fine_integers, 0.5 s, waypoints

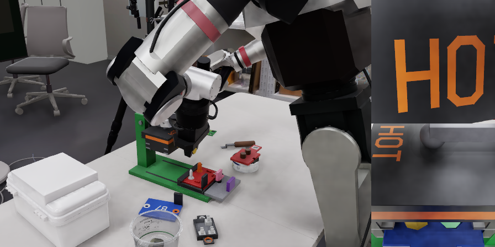R 349 -31 116, -6 81 -58, 100 8 0, 30. L 251 40 111, 20 -24 -95, 8 -96 26, 21. Camera -308 795 590, 56 -73 -39, -79 -61 0
34924,-3065,11636,-15729,-16974,-8148,2990,25149,4045,11074,28721,1522,2786,2125

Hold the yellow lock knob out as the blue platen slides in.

34865,-2475,11672,-15729,-16980,-8156,1788,25152,4044,11074,28719,1520,2780,912
